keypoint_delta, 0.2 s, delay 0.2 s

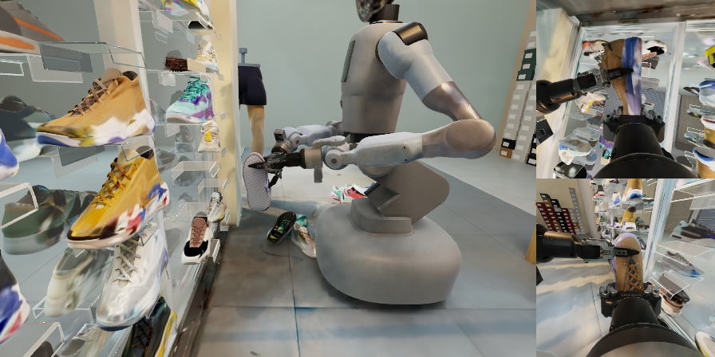R -32 341 993, -42 48 -77, -88 -1 47, 78. L -55 252 969, -96 16 23, -21 16 -97, 39. Camera 831, 0 30 95, 100 0 0

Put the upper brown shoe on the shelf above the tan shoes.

R500499499522500488477500513 L500499500508494538492507462
